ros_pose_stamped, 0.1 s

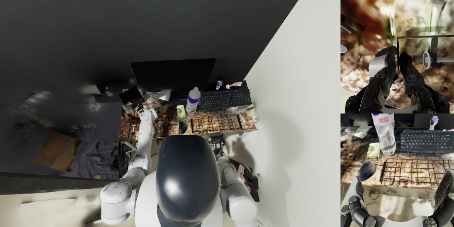R 357 -246 219, 96 14 -25, 15 -99 2, 120. L 543 219 43, 31 21 -93, 54 -84 -1, 3. Camera 63 23 1266, 39 0 -92, -1 -100 -1
right_pose: {position: {x: 0.3574, y: -0.2463, z: 0.2191}, orientation: {x: -0.787, y: -0.062, z: -0.612, w: 0.039}}
right_gripper: {position: 0.1202}
left_pose: {position: {x: 0.5435, y: 0.2186, z: 0.0431}, orientation: {x: -0.942, y: -0.276, z: -0.180, w: 0.058}}
left_gripper: {position: 0.0025}

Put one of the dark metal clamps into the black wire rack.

left_pose: {position: {x: 0.5171, y: 0.1812, z: 0.0428}, orientation: {x: -0.948, y: -0.256, z: -0.182, w: 0.054}}
left_gripper: {position: 0.0000}
